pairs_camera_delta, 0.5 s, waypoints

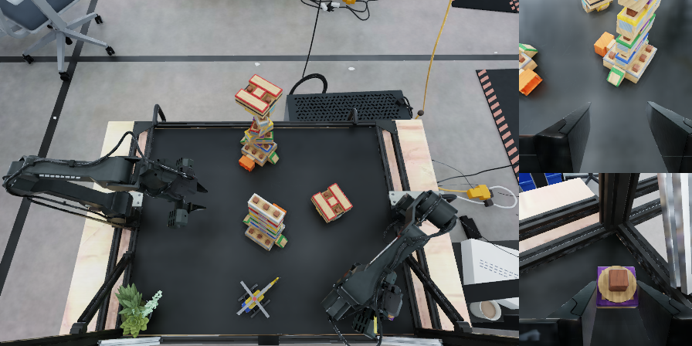R 362 393 872, 66 62 43, -49 79 -37, 31. L -161 75 867, 70 30 65, -1 91 -42, 45. Camera 1010, 0 -41 -91

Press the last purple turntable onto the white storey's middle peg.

R: position x=-128 y=-58 z=-74 rotation rx=+0.9 ry=+6.1 rz=+26.5 grip=-31 | L: position x=+0 y=+0 z=+0 rotation rx=+0.0 ry=-0.1 rz=+0.0 grip=+1
